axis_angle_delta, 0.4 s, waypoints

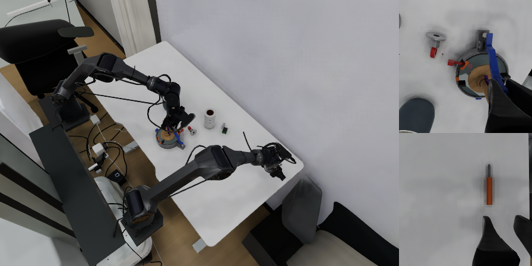R 548 -440 68, 34 0 -94, -1 -100 0, 33. L 319 -23 131, -9 -1 -100, -95 -29 9, 13. Camera -2 -611 1095, 34 43 -84, 78 -62 0

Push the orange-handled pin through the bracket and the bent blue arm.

right position: 3.3 0.1 -5.6; rotation: -0.94 -0.21 0.25 0.2; gripper: 3.4
left rotation: 0.47 -0.88 -0.03 0.1; gripper: 0.0
